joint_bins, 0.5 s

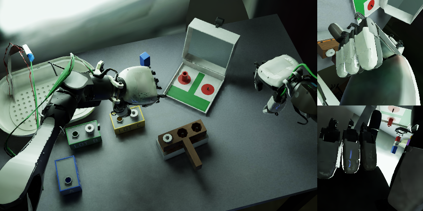R joints -50 -33 40 58 40 -98, 393 -291 97, 15 54 -83, -99 14 -8, 49, tips 41 110 70, 45 36 76, 24 75 5, 38 73 -10, 51 70 -25. L joints 18 -83 97 108 -54 -8, 485 41 97, -32 -3 -95, 7 -100 1, 32, tips 35 -97 75, 37 -40 78, 22 -73 12, 37 -72 -1, 51 -71 -14. Camera -18 164 1008, 46 -17 -87, -35 -94 0

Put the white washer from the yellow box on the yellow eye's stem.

128 128 128 128 128 128 143 128 128 128 128 128 128 128 128 128 128 128 128 128 128 128 133 124 136 123 127 144 103 128 128 128 128 129 128 128 128 128 128 128 128 128 128 128
